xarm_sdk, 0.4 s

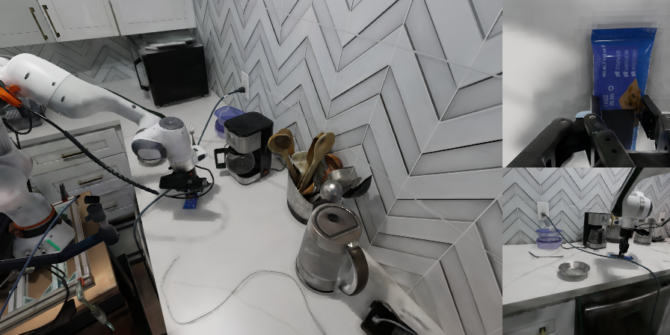R 516 -230 17, 4 5 -100, -80 60 0, 34. Camera 332 -927 745, 42 63 -65, 83 -56 0
arm.set_servo_cartesian([516.3, -230.3, 16.7, -179.8, 3.8, -127.0])
arm.set_gripper_position(351)

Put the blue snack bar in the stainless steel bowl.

arm.set_servo_cartesian([515.8, -231.4, 52.0, -179.8, 3.8, -126.9])
arm.set_gripper_position(0)
